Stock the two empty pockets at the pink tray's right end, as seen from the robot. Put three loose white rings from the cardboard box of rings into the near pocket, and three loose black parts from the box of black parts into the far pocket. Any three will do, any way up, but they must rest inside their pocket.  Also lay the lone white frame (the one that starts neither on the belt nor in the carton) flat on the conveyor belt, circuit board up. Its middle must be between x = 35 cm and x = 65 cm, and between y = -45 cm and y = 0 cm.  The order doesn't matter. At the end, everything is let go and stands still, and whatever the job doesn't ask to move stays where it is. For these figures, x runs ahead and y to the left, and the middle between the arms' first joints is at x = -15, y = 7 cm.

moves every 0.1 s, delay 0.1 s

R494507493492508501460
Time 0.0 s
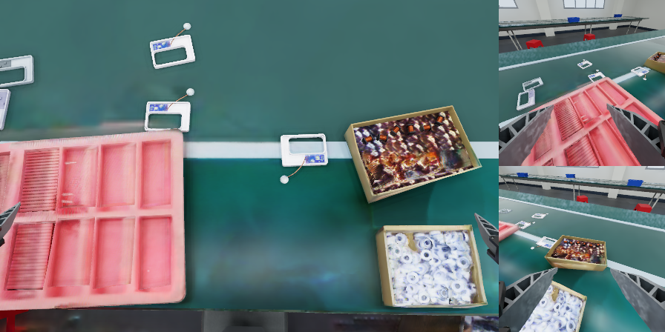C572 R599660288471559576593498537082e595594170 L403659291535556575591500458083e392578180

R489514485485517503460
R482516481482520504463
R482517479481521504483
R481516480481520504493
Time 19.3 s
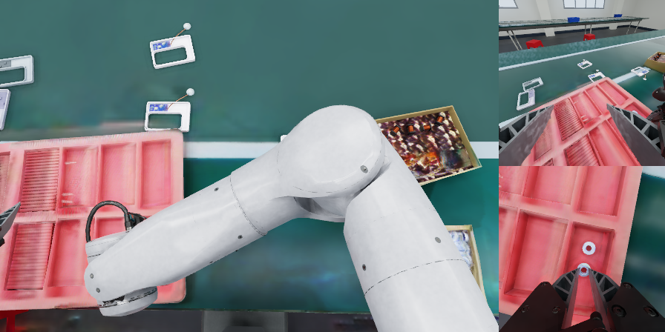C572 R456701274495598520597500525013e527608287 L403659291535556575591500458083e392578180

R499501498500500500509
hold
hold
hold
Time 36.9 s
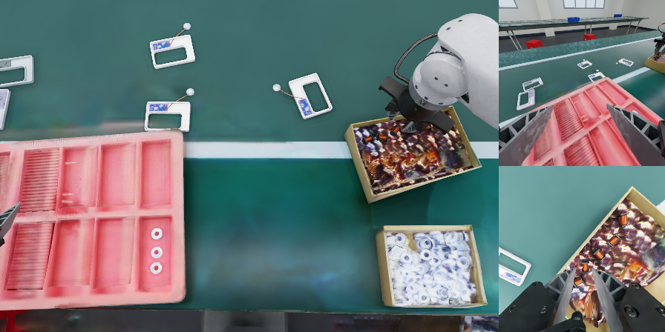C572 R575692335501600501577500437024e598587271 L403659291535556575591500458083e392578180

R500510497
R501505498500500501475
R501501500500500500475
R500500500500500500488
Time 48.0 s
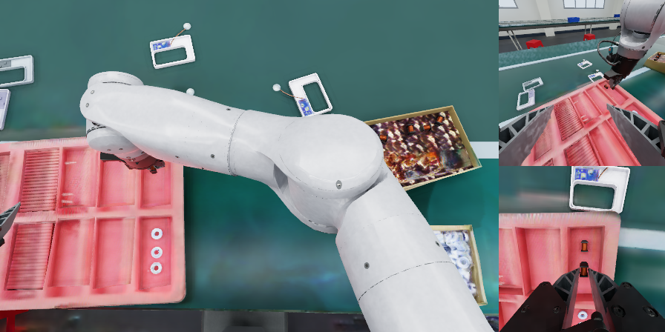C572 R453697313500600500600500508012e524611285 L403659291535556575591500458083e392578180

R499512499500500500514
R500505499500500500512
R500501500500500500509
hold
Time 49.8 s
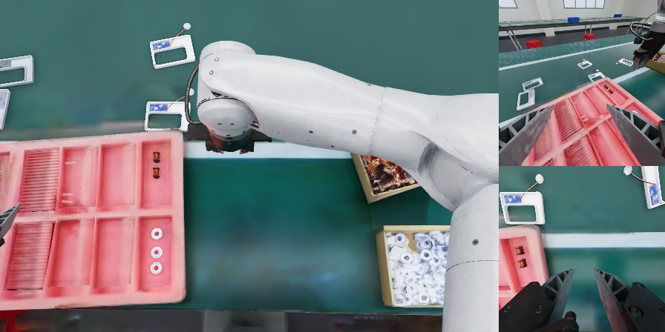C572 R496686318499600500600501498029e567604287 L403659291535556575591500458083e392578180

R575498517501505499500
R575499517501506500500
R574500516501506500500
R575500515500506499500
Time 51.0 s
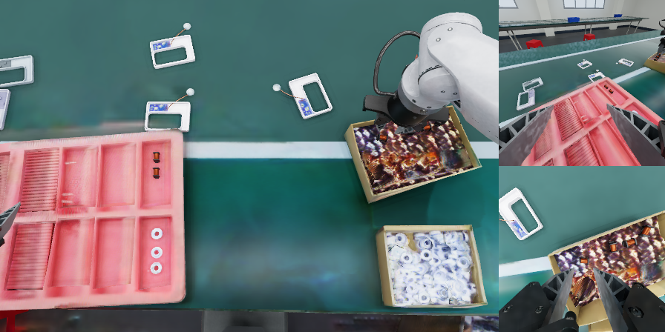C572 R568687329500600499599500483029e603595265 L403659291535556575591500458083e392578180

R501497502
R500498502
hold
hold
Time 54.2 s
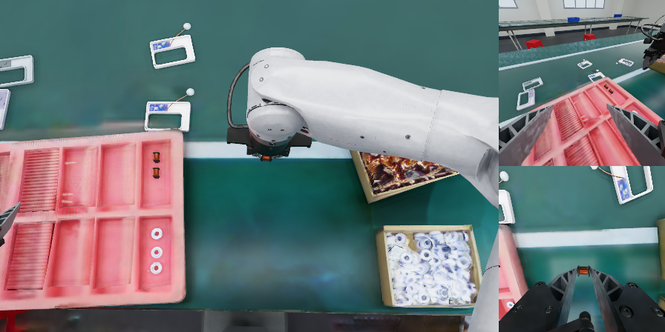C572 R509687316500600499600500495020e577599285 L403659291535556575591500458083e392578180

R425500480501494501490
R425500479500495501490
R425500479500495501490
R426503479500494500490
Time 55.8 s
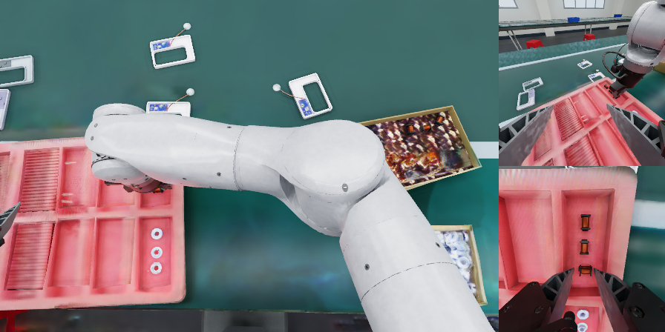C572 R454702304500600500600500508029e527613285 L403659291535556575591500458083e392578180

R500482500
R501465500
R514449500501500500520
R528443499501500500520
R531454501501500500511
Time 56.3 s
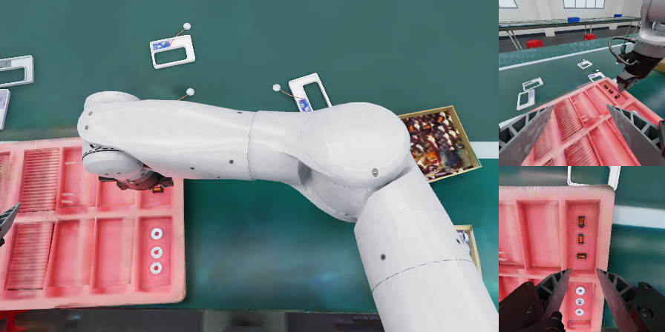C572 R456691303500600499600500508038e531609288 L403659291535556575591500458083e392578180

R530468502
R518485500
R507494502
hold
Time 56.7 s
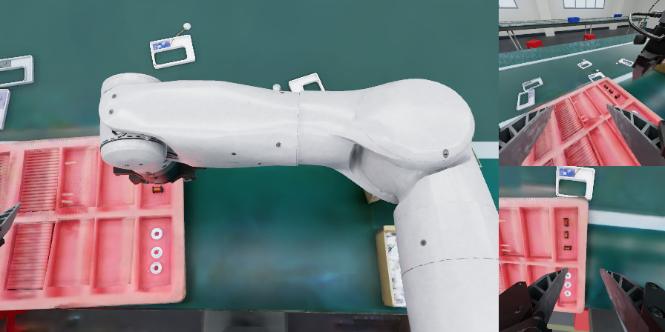C572 R466677302500600500600500508048e544602291 L403659291535556575591500458083e392578180

hold
hold
hold
hold
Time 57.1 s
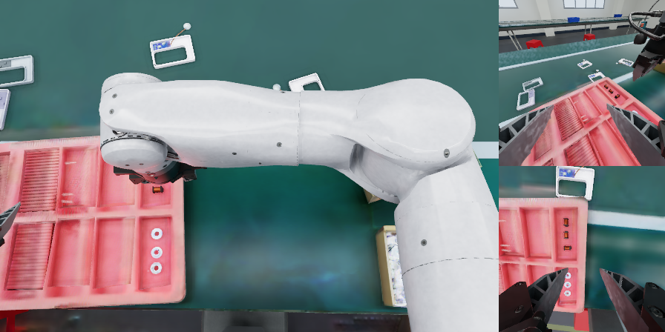C572 R466677302500600500600500508048e544602291 L403659291535556575591500458083e392578180

hold
hold
hold
hold
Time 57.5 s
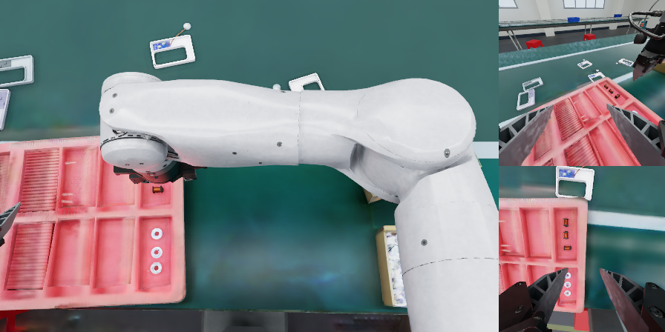C572 R466677302500600500600500508048e544602291 L403659291535556575591500458083e392578180

hold
hold
hold
hold
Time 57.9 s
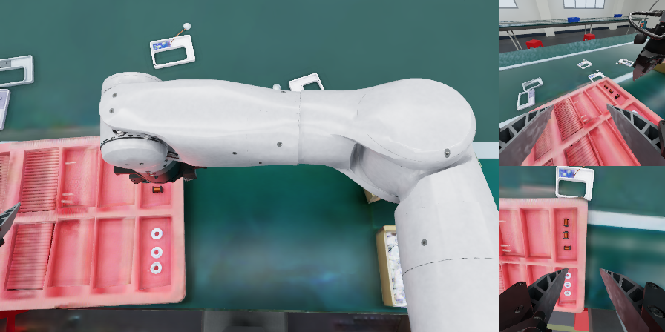C572 R466677302500600500600500508048e544602291 L403659291535556575591500458083e392578180

done
